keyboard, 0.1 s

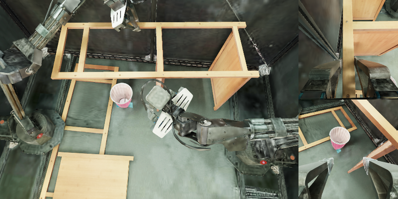R 27 577 225, -48 65 59, 60 -25 76, 50. L -35 553 519, 63 77 0, 0 0 -100, 19. Camera 890, 1 93 38, 100 -1 0

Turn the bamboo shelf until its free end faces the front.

R> d11 r10 w3 k2 q2 l3 L> x19
